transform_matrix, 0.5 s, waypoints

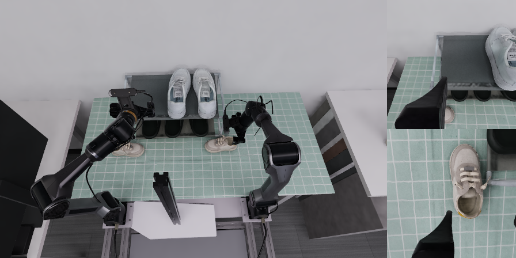R 309 -231 118, 5 20 -98, 100 -5 4, 88. L 308 174 370, 81 1 -58, 1 -100 -1, 99. Camera -187 -15 1040, 50 -3 -87, -4 -100 1
right matrix: 0.038 0.998 0.049 0.309 0.978 -0.047 0.205 -0.231 0.207 0.040 -0.978 0.118; gripper: 0.088
left matrix: 0.580 0.006 0.814 0.308 -0.001 -1.000 0.008 0.174 0.814 -0.005 -0.580 0.370; gripper: 0.099

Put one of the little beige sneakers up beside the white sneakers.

right matrix: -0.024 1.000 -0.003 0.301 0.975 0.024 0.220 -0.235 0.220 0.003 -0.975 0.095
left matrix: 0.580 0.006 0.815 0.308 -0.001 -1.000 0.008 0.174 0.815 -0.006 -0.580 0.370
